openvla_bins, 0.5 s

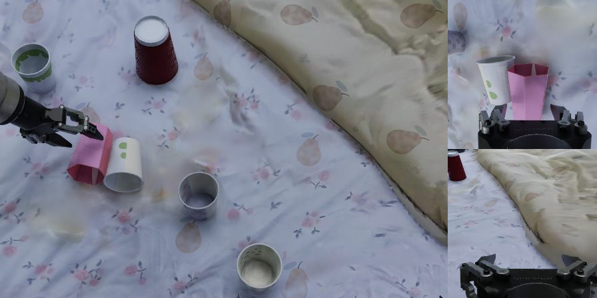R 366 202 793, -21 -46 86, 96 -26 9, 104. L -251 -14 969, 44 30 84, -90 17 41, 72. Camera 913, 0 -45 -89

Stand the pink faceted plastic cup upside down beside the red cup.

128 128 128 128 128 128 255 133 131 136 128 128 128 176
